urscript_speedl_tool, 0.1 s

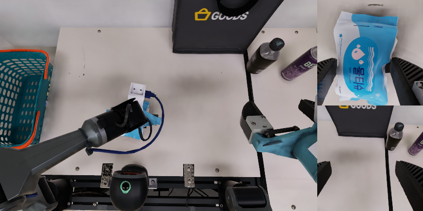R 234 361 100, 0 65 76, 100 -3 3, 94. L -89 640 141, -9 98 20, 98 12 -14, 76. Camera 827, -1 96 28, 100 1 0

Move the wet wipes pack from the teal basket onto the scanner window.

speedl(in_tool([0.000, 0.000, 0.000, 0.00, 0.00, 0.00]), a=5) # right
rq_move(0) # right
speedl(in_tool([0.004, 0.002, -0.003, 0.00, 0.00, 0.00]), a=5) # left
rq_move(0) # left
